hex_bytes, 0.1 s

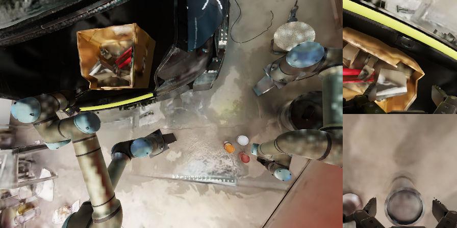R 409 1339 -282, 1 100 0, 90 -1 -44, 87. L -644 584 175, -25 88 40, -87 -2 -50, 87. Camera 1444, -27 96 9, 96 27 0

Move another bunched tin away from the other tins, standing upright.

8018057C280080080000F800800800800800800004
